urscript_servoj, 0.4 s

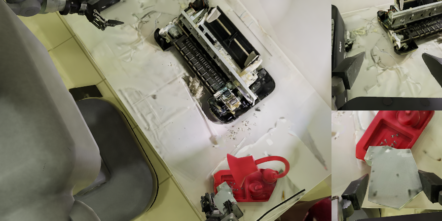R joints -100 32 24 106 57 -27 7, 286 -355 74, 42 15 -90, 21 -98 -7, 75. L joints 117 -55 -45 -115 -27 4 11, 298 337 185, 79 -21 -58, -26 -96 -2, 88. Camera 168 -204 1103, 10 19 -98, 87 -49 0
servoj([-1.7454, 0.5600, 0.4120, 1.8431, 0.9864, -0.4752, 0.1255]) # right
rq_move(40) # right
servoj([2.0404, -0.9538, -0.7839, -2.0012, -0.4649, 0.0693, 0.1929]) # left
rq_move(0) # left

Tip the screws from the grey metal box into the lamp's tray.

servoj([-1.7432, 0.5519, 0.3968, 1.8451, 0.9917, -0.4659, 0.1334]) # right
rq_move(160) # right
